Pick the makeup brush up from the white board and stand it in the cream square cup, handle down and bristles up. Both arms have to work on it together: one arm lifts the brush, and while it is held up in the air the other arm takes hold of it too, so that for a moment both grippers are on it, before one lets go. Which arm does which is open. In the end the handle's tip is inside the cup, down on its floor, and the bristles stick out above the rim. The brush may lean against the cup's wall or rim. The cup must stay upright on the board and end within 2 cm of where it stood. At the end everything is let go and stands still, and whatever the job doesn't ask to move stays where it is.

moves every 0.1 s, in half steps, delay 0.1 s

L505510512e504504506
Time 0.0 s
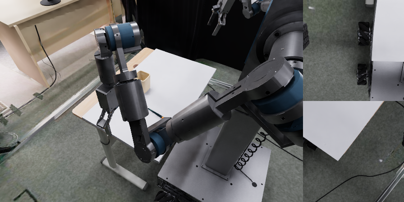C547 R588642522479597509491489599093e643617537 L468653358499600502551499586092e498622319

R496498498 L519536545498502498500e513512517
R496498498 L540566589496504496500e526522538
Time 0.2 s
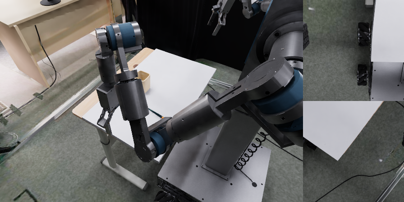C547 R588642522479597509491489599093e643617537 L470656363499600501552499585092e499624321

L564590623496506498500e541530553
L589602642498510500500e550534559
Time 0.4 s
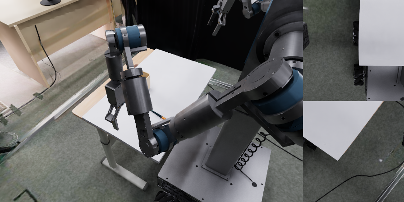C547 R588642522479597509491489599093e643617537 L474663373500600500554500584092e502626325

L608602648500512502500e558532562
L617590644504514504500e560528562
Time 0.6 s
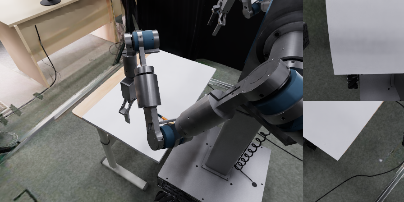C547 R588642522479597509491489599093e643617537 L485674389500600500557500582092e507629332

L614572626506514504500e557522554
L594552597506512504500e547514541
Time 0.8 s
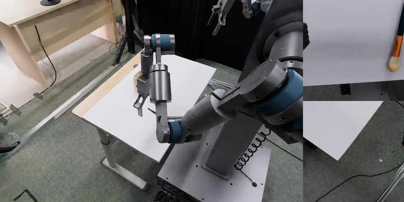C547 R588642522479597509491489599093e643617537 L498683405498600502562500579092e514631338

L556530556504506502500e529508522
L521512517e510504505
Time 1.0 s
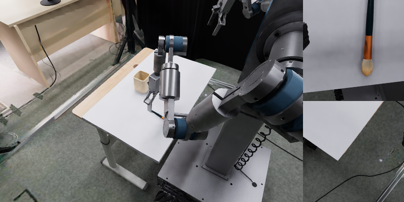C547 R588642522479597509491489599093e643617537 L508688415497600505566498575092e518633343

L500504500
L496504496
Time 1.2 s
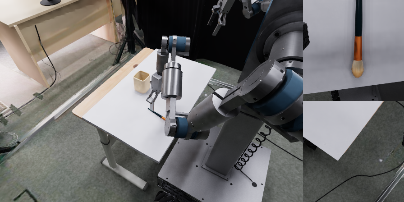C547 R588642522479597509491489599093e643617537 L509688416497600505566498576092e519633344

L496504496
L496504496
L496504496
L498502498
hold
L500512500502500502464
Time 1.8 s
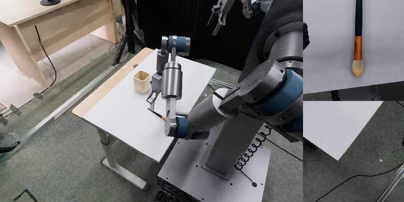C547 R588642522479597509491489599093e643617537 L509688416497600505565498576092e519633343

L500520500502500502464
L500514500500500500475
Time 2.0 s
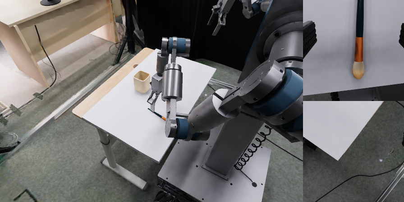C547 R588642522479597509491489599093e643617537 L509690416496600505565498576062e519634343

L500512502500500500494
L502516502
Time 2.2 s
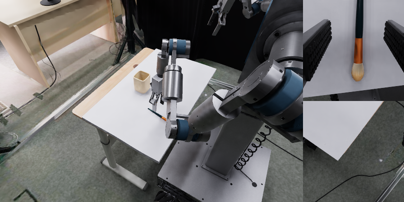C547 R588642522479597509491489599093e643617537 L509691416496600506565498576054e520634342

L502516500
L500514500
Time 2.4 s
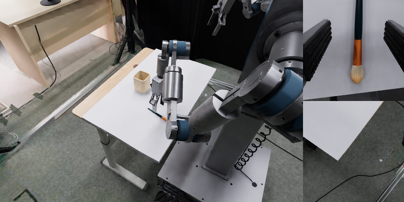C547 R588642522479597509491489599093e643617537 L509693416496600506565498576054e520634341

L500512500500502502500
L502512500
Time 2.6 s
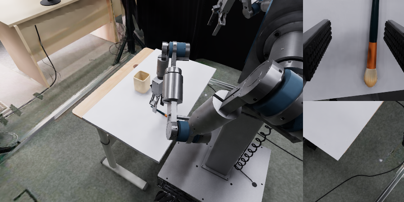C547 R588642522479597509491489599093e643617537 L509694416496600506565498576054e520635341

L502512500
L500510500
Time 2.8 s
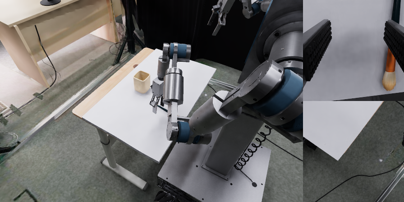C547 R588642522479597509491489599093e643617537 L509695416496600506565499576054e520635341

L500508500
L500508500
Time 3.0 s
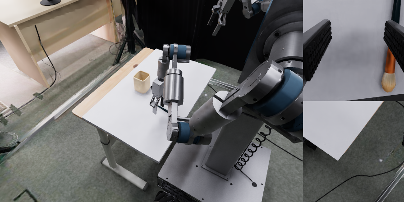C547 R588642522479597509491489599093e643617537 L509696416496600506565499576054e521635340

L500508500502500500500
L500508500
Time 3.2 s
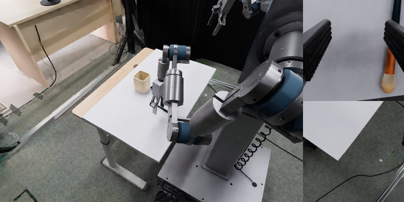C547 R588642522479597509491489599093e643617537 L509697416496600506565499576054e521636340

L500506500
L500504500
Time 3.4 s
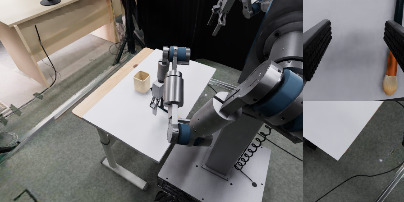C547 R588642522479597509491489599093e643617537 L509698416496600506565498576054e521636339

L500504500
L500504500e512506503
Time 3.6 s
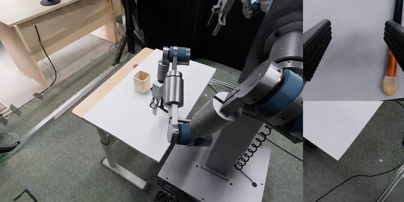C547 R588642522479597509491489599093e643617537 L509698416496600506565498576054e521636339

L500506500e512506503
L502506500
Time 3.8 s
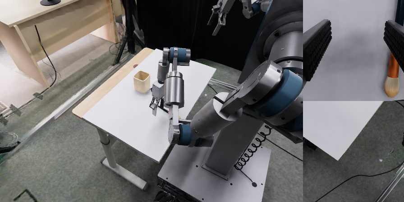C547 R588642522479597509491489599093e643617537 L509699416495600506565499576054e522637339

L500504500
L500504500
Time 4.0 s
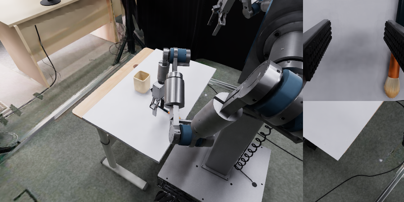C547 R588642522479597509491489599093e643617537 L509700416495600506565499576054e522637339

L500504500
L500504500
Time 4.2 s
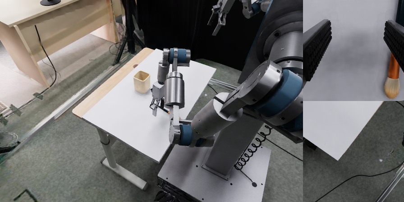C547 R588642522479597509491489599093e643617537 L509700416495600506565499576054e522637339

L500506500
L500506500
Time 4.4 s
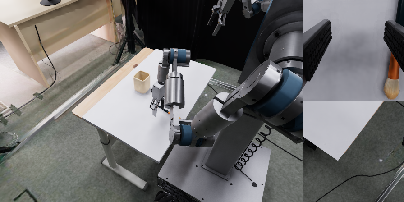C547 R588642522479597509491489599093e643617537 L509700416495600506565498576054e523637339

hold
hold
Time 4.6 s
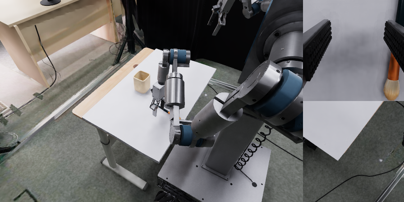C547 R588642522479597509491489599093e643617537 L509701416495600506565498576054e523637339

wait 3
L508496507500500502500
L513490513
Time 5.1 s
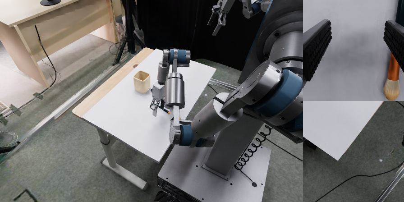C547 R588642522479597509491489599093e643617537 L509701416494600506565499576054e523637339

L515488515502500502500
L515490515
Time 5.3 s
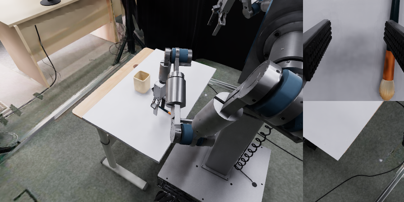C547 R588642522479597509491489599093e643617537 L511700418494600507565499576054e524637340

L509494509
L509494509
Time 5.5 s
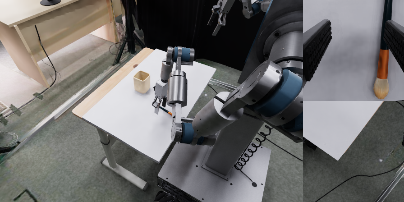C547 R588642522479597509491489599093e643617537 L512699419494600507565499576054e524637341

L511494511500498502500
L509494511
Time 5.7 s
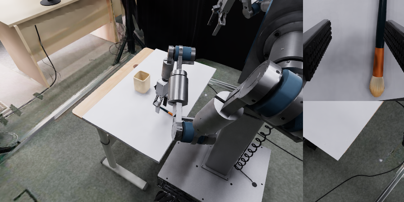C547 R588642522479597509491489599093e643617537 L513698421493599507565499576054e525637343

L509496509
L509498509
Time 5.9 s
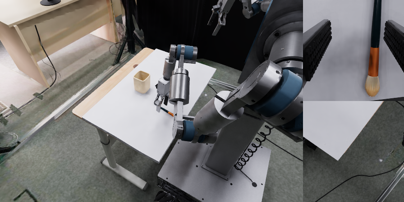C547 R588642522479597509491489599093e643617537 L514698421493599507565499576054e526637343

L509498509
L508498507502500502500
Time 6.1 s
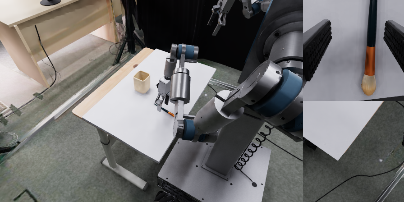C547 R588642522479597509491489599093e643617537 L515698422493599507565499576054e526636344

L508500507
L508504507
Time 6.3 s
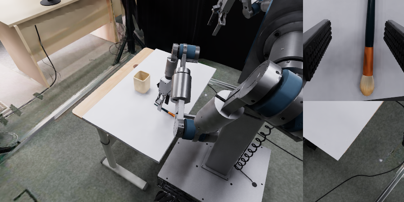C547 R588642522479597509491489599093e643617537 L516698423492599507565500576054e527636345

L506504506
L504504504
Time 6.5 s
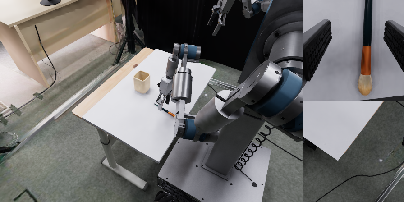C547 R588642522479597509491489599093e643617537 L516698423492599507565500576054e527636345

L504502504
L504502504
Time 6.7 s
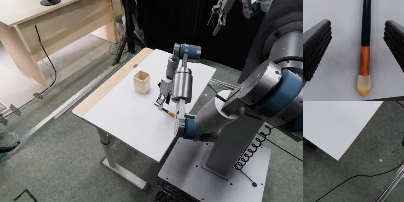C547 R588642522479597509491489599093e643617537 L517698424492599507565500576054e527636345

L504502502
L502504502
